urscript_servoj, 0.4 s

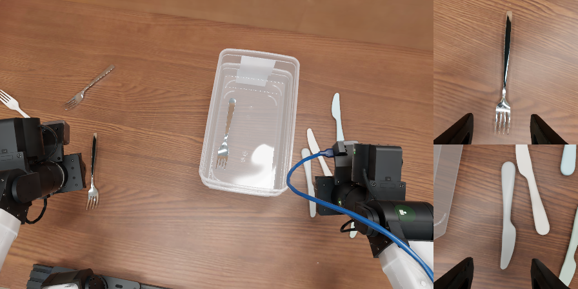R joints 9 76 54 -47 -2 -5, 289 -206 128, 35 8 -93, 22 -98 0, 45. L joints 17 66 48 -52 -2 -1, 235 325 131, 33 13 -94, 30 -95 -2, 44. Camera 141 3 754, 30 5 -95, 17 -99 0
servoj([0.1487, 1.3255, 0.9415, -0.8218, -0.0346, -0.0853]) # right
rq_move(133) # right
servoj([0.2995, 1.1487, 0.8334, -0.9024, -0.0279, -0.0094]) # left
rq_move(135) # left

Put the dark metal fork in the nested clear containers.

rq_move(132) # right
servoj([0.3514, 1.1371, 0.8116, -0.8867, 0.0310, 0.0861]) # left
rq_move(133) # left
